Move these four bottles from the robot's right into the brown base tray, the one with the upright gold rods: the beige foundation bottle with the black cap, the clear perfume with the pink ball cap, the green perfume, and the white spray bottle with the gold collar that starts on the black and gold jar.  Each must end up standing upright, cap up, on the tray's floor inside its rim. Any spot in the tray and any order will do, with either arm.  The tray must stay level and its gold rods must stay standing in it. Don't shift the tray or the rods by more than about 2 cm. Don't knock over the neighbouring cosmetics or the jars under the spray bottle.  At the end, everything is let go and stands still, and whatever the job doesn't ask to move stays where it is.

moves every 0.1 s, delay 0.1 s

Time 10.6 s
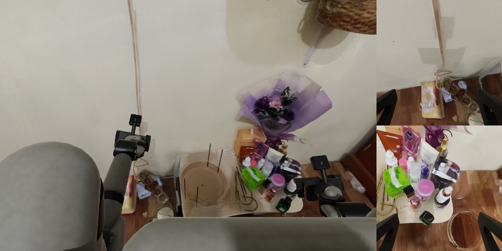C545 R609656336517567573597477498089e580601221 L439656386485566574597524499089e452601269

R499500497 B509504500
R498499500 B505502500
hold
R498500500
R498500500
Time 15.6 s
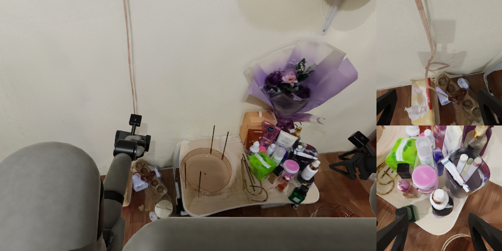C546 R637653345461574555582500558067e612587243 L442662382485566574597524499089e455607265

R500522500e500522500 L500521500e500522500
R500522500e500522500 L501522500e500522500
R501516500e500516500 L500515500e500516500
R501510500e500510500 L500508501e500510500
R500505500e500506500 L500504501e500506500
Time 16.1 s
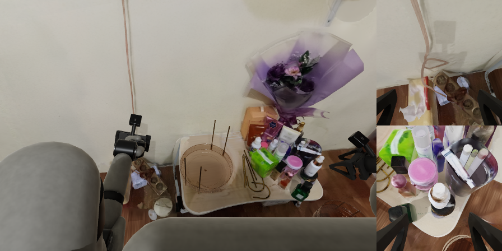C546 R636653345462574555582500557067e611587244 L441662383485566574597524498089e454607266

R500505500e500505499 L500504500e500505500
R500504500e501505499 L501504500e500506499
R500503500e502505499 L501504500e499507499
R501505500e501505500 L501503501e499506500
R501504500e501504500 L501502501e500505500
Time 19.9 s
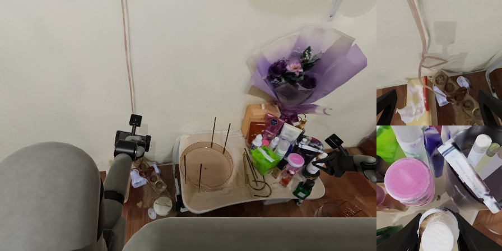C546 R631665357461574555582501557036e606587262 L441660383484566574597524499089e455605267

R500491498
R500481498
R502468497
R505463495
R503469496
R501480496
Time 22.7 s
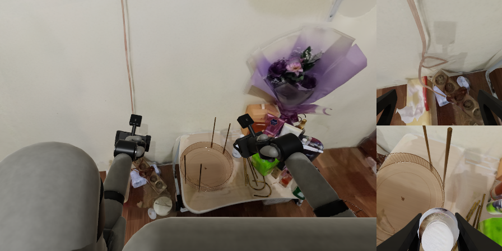C546 R547649367469574560589500546036e584604259 L441660383484566574597524499089e455605267

R446506521501503500490
R449510527
R451513532
R460521530
R465528526
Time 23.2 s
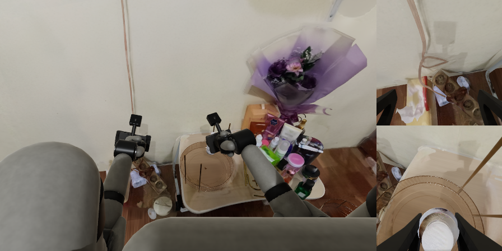C546 R522657377472575560590500543036e565605272 L441660383484566574597524499089e455605267

R478534516
R487534510
R497524507
R497514504
R495507505
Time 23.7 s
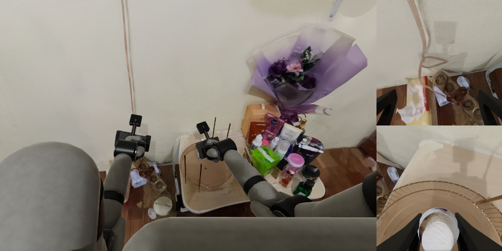C546 R515674382472575560591500542036e555601280 L441660383484566574597524499089e455605267

R496505506
R498504504501500501527
R498501502500500501527
R499500502500499500519
R499499502
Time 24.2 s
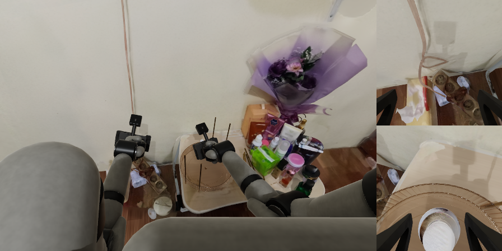C546 R514676383471574561591500542059e553600282 L441660383484566574597524499089e455605267

hold
hold
hold
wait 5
R503491493
R506481486
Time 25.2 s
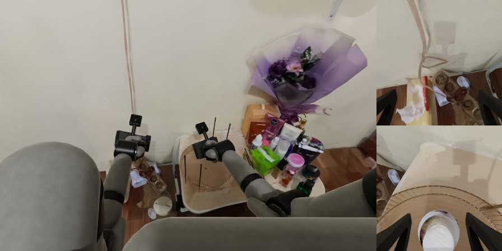C546 R514675383471574561590500543060e554600281 L441660383484566574597524499089e455605267

R514470477
R523470466
R538477465
R548486468
R557495470
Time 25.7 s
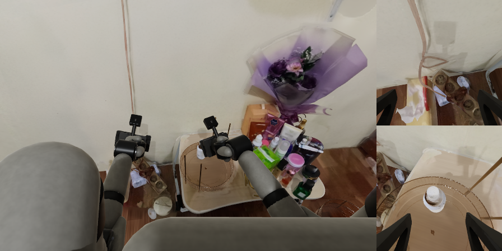C546 R523657373470573562590500543060e567606267 L441660383484566574597524499089e455605267

R558499471
R556502472498498499500
R555504472498496499500
R555506472498493499500
R554506473499491499500
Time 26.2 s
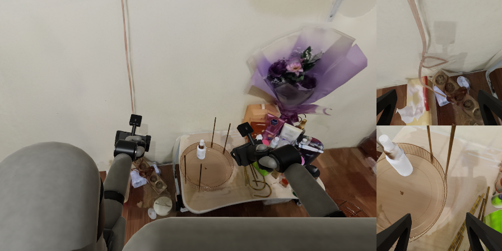C546 R553655361469574560589500546060e587604252 L441660383484566574597524499089e455605267

R554508473499491499495
R553509473498490499495
R552510472498490499494
R553509474498491499500
R554513471497491499500
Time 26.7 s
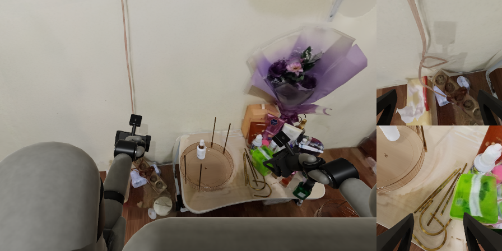C546 R581655351461574555580498560054e604593240 L441660383484566574597524499089e455605267

R553512472498491500500
R554511473498491500495
R553511473498492499495
R552509476498492499495
R549507477498492500500
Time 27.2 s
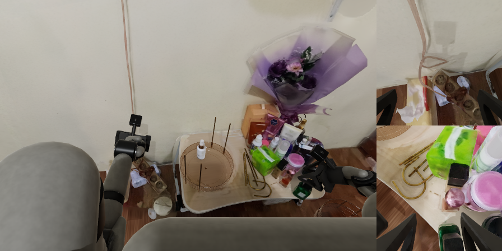C546 R609660338454576546570499572049e611586235 L441660383484566574597524499089e455605267

R539504484499494500500
R529500492500496499500
R513498499
R503499501
R500502499
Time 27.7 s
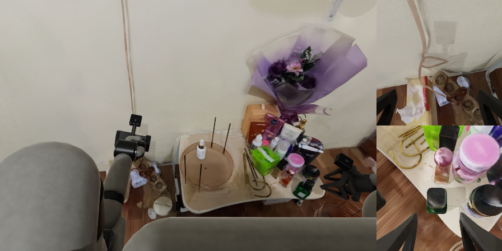C546 R624661332451576541564500577047e613583238 L441660383484566574597524499089e455605267

R500502498
R500501499
hold
R497509503
R493516507500501500500
R490521512
R489521516
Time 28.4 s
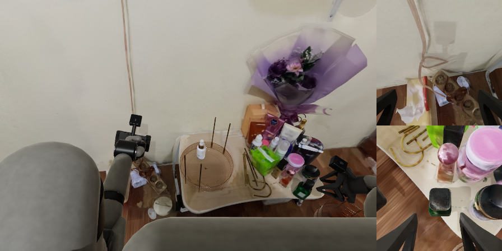C546 R622666332450577539564501577047e613584240 L441660383484566574597524499089e455605267

R490515515
R492509513
R495507509
R496507507
R497505504501501501467
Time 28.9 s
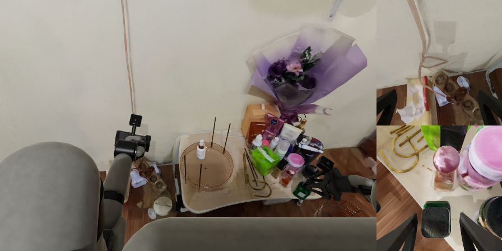C546 R618673337451577540564501577047e610588246 L441660383484566574597524499089e455605267

R499502503501501500467
R500501502501501500482
R500500502501501500487
R499500502501500500487
R499501501500500500487
R499490500
R499479499
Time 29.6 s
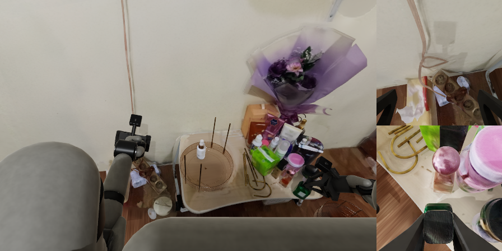C546 R617673337451577541564501577028e609588246 L441660383484566574597524499089e455605267

R501463498
R503457495
R501454496
R498456495
R496469495
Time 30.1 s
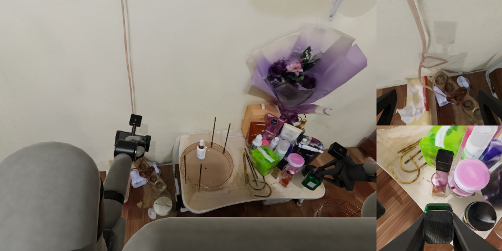C546 R618652338452576543565498576028e615581237 L441660383484566574597524499089e455605267

R495482494
R495494494
R497499497
R498500499
R498499501
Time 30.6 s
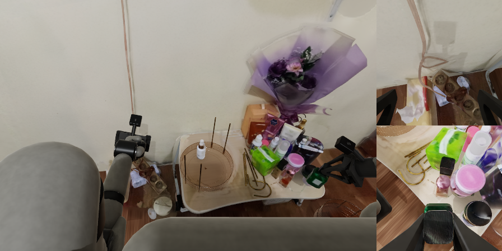C546 R618645336452577542565500576028e616579233 L441660383484566574597524499089e455605267

R498499501
R498499501
hold
hold
hold
hold
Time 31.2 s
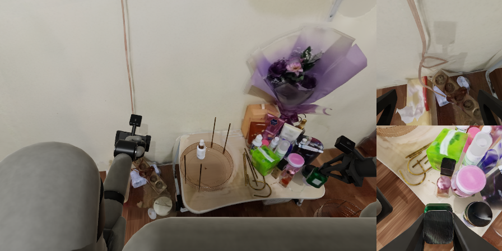C546 R618645336451577541565500576028e616579233 L441660383484566574597524499089e455605267

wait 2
R488501500
R477501500500499500490
R460501501501497500490
R453502501501497500490
R445503500500496500490
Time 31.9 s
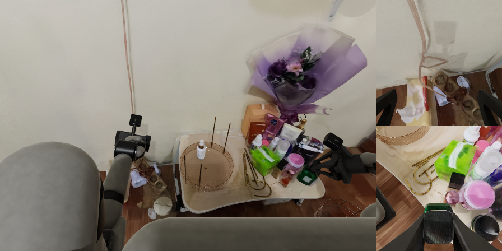C546 R605643338450577540562500578028e615579233 L441660383484566574597524499089e455605267

R446504499500497500490
R446503501501497500490e496509504
R447499505502497499490e497508510
R447497506502497499490
R447497506502496499490
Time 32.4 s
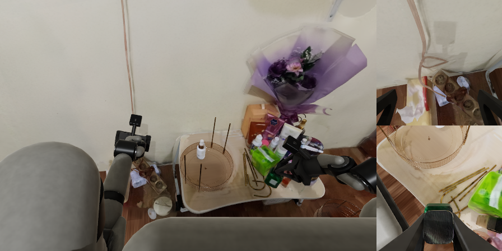C546 R575645336446577535556502583028e614582235 L441660383484566574597524499089e455605267

R448497510502496499490
R448496514503497499490
R450495523504497499490
R450497528503497500490
R453499536503499500490
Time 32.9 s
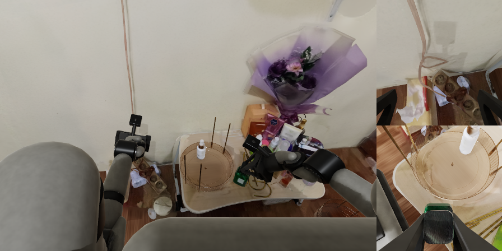C546 R546646339443577529549503587028e609586248 L441660383484566574597524499089e455605267

R456502540503500499490
R456503544503499500490e466514544
R457504546503499501490
R466515542503499500490
R467522536503498501490
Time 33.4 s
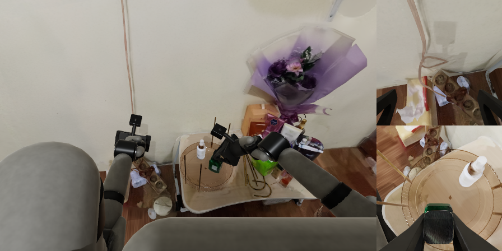C546 R525651357444577529547501588028e594594267 L441660383484566574597524499089e455605267

R478532520
R484534510
R492526504
R495518501
R497513501
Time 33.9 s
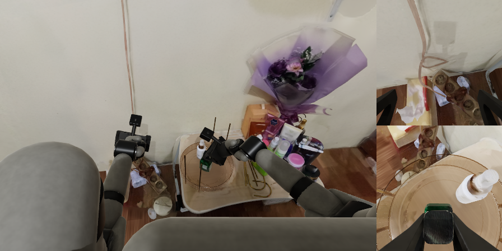C546 R518665364443577528546501589028e582597275 L441660383484566574597524499089e455605267

R497512502
R498508502501501500521
R499504501501501500521
R499502501501500500515
R499502501
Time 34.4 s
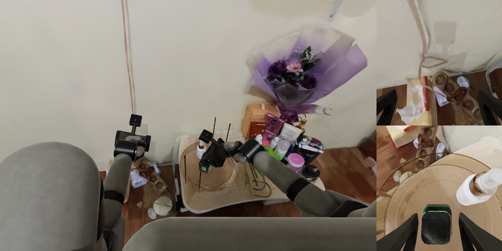C546 R517668364443577529545501589046e580597275 L441660383484566574597524499089e455605267

R499502501
R499503500
hold
hold
hold
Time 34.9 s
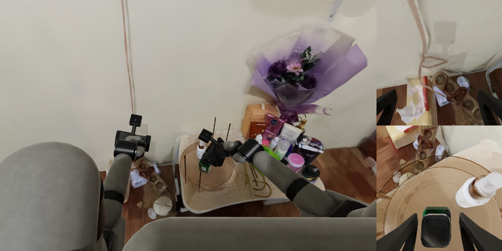C546 R517667365442576529545500589046e581597275 L441660383484566574597524499089e455605267

hold
R501502500
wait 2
R505492497
R510483494
R524477487499503500500
R535476482499506500500
R546492477498512499500
R550506474498517499500
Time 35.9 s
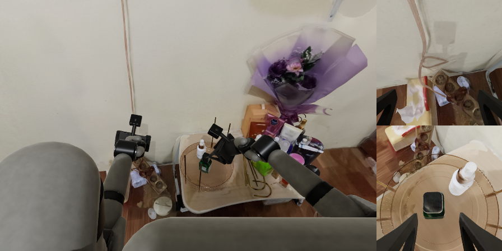C546 R527656362444575535551498586046e590596268 L441660383484566574597524499089e455605267

R550512473495519498500
R550512474493518498500
R550506482493516498500
R552504486494515497500
R551503488494515498500
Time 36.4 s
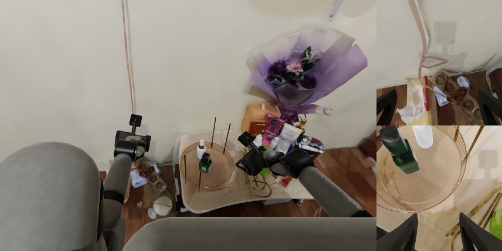C546 R555659353461580546577501564046e597598252 L441660383484566574597524499089e455605267

R550503487493517498500
R549504486493517498500
R548502489494517498500
R548502490494517498500
R547503490494517499500
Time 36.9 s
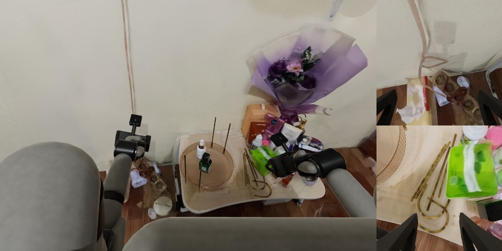C546 R584659349480586547593501537046e598598245 L441660383484566574597524499089e455605267

R546503490494517499500
R544504490494517499500
R530503493495512500500
R520502496496508500500
R508500500499504501500
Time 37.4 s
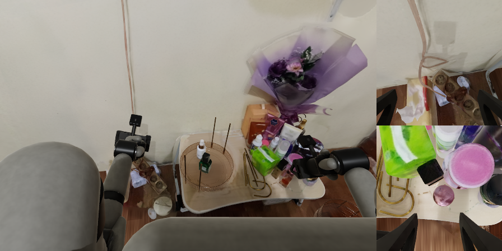C546 R606660344496590543599499511046e596600245 L441660383484566574597524499089e455605267

R501499501
R497500500
R497500501
R497500501
R497500500
R498501500
hold
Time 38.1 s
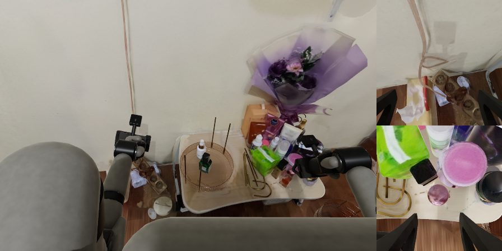C546 R607660345496590543600500509046e596600246 L441660383484566574597524499089e455605267

hold
R500509504
R500517508
R500524512
R501526514
R501520512
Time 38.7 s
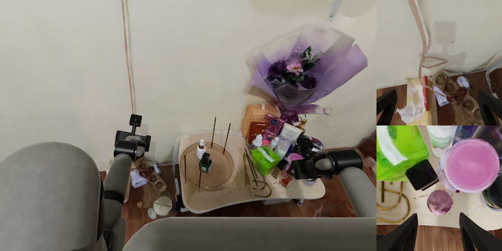C546 R606668347495591542600502508046e595601249 L441660383484566574597524499089e455605267

R501513510
R502509509
R502509508
R501505504500499499471
R501502502500499499471
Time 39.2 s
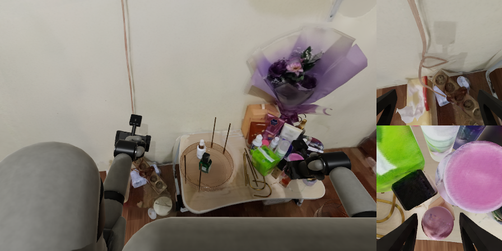C546 R606674351495591542600501508040e593601254 L441660383484566574597524499089e455605267

R501500502500499499484
R502500502500499499486
R502500502500500499486
R502500501501500499486
R501491498
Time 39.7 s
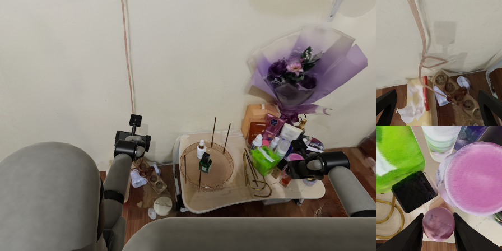C546 R606674351495591542600501509032e593601254 L441660383484566574597524499089e455605267

R500483495
R500471494
R499465492
R498458494
R499455496
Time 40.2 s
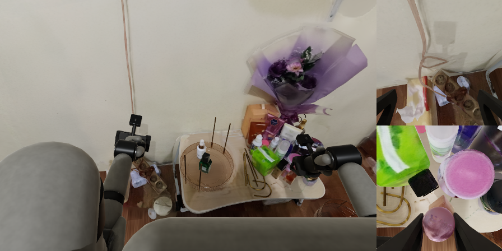C546 R606662348496591542600501508032e595600251 L441660383484566574597524499089e455605267

R500456498
R499459499
R498469499
R498477501
R498489500
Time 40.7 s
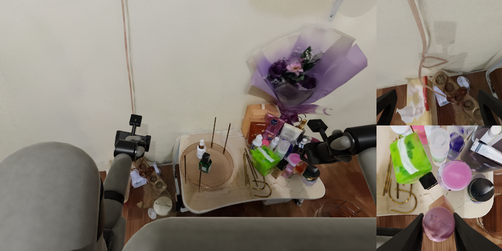C546 R607643347497591542600500508032e599598250 L441660383484566574597524499089e455605267

R499496501e505496501
R499499501e505497501
R502498501
R502499501
hold
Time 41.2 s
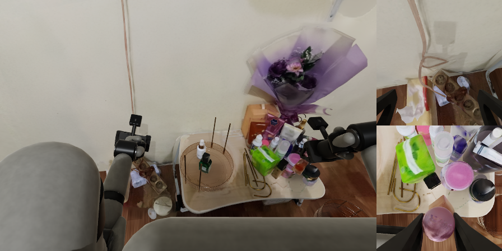C546 R605641347495591542600501509032e600597250 L441660383484566574597524499089e455605267

hold
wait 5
R488501503500496500490
R476501507500493500490
R459501512499488500490
R450498517501485499490
